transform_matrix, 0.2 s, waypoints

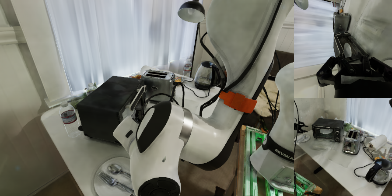R 481 197 195, 62 -71 -34, -24 25 -94, 62. Camera 230 553 563, 44 -73 -52, -85 -52 2
matrix: -0.748 -0.236 0.620 0.481 -0.664 0.248 -0.706 0.197 0.013 -0.939 -0.342 0.195; gripper: 0.062

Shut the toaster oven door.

done
